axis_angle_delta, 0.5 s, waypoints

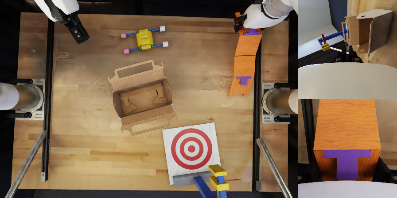R 274 -350 136, -1 -1 -100, -5 100 -1, 82. L 153 197 359, -75 -44 -50, 54 4 -84, 4. Camera -20 20 860, 3 0 -100, 2 -100 0

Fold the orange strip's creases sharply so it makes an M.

right position: 1.4 4.6 11.6; rotation: 0.07 -0.08 -0.99 12.0; gripper: 4.0
left position: 0.0 0.0 0.0; rotation: -0.02 -0.79 -0.61 0.1; gripper: 0.3
